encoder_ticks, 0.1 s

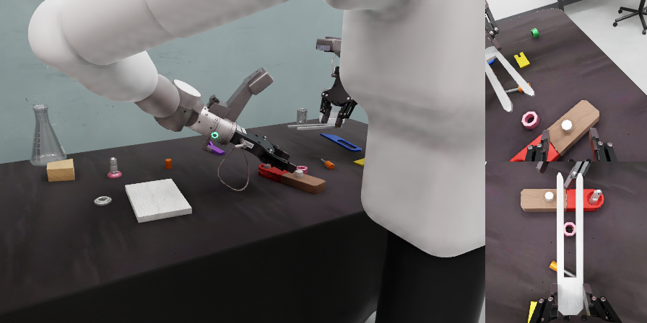R joints 108 36 -143 -65 59 -19 67, 473 -207 110, -16 45 -88, 95 30 -2, 33. L joints -69 32 102 -69 -48 -18 -54, 394 -30 58, -26 -83 -50, -94 34 -9, 54. Camera -321 454 366, 83 -44 -34, -46 -89 0
3271,2452,426,1314,2715,1829,2809,33,1268,2414,3214,1263,1501,1847,1430,54

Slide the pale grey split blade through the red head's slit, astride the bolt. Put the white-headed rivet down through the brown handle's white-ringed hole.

3211,2390,428,1395,2684,1838,2780,0,1201,2379,3238,1236,1580,1888,1417,55
